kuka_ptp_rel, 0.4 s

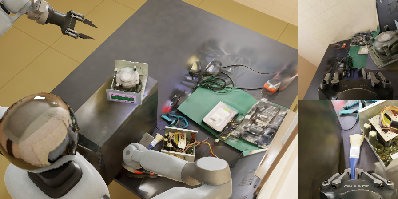R joints 9 76 -91 102 130 18 54, 432 72 16, 50 23 -83, 15 -97 -18, 12. L joints 26 17 -3 -95 -56 4 64, 475 385 517, 60 -59 -54, -79 -35 -51, 45. Camera -145 -450 1473, 44 39 -81, 66 -75 0

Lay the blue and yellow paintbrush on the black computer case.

R: PTP_REL {A1 2.69, A2 -1.63, A3 1.10, A4 4.39, A5 1.23, A6 0.20, A7 2.22}
R: GRIP(0.0)
L: GRIP(45.7)
